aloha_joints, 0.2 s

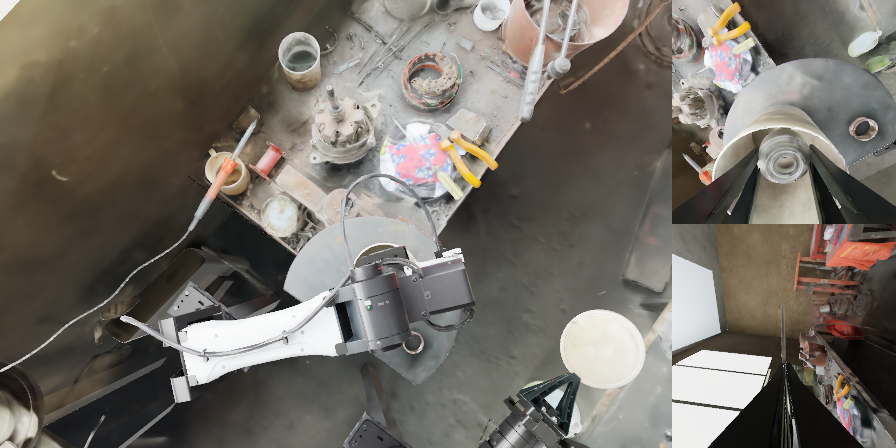R joints -7 40 25 20 0 85, 309 -270 315, 99 -13 8, 7 -9 -99, 3. L joints -39 104 120 -93 -6 -2, 286 16 281, 24 -7 -97, -59 -80 -9, 49. Camera 240 96 982, 8 6 -99, 59 -81 0
[-0.685, 1.812, 2.094, -1.616, -0.097, -0.027, 0.50, -0.129, 0.703, 0.428, 0.356, -0.003, 1.487, 0.03]

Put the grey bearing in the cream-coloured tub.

[-0.673, 1.821, 2.043, -1.611, -0.093, -0.024, 0.33, -0.129, 0.703, 0.428, 0.356, -0.003, 1.487, 0.00]
